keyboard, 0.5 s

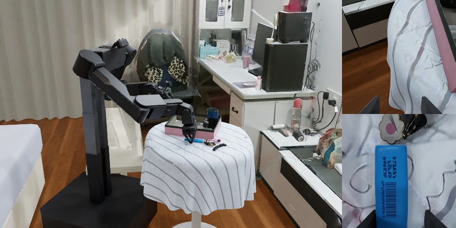R 113 775 1704, 16 99 -4, -24 0 -97, 40. L 15 695 2129, 82 50 -28, -33 1 -95, 36. Camera 788, 0 34 94, 100 0 0

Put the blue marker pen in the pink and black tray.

R> d1 f4 w1 x3 L> x1
